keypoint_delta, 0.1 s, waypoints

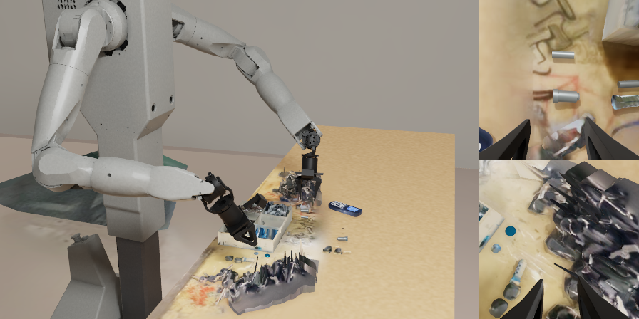R 35 765 1419, 55 82 15, 26 0 -96, 29. L 248 820 1849, -6 94 -33, -98 1 19, 47. Base. Camera 874, 0 34 94, 100 0 0

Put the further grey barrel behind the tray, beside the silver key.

R500500500498499506501500497 L492510499496501501504499495 B500500500
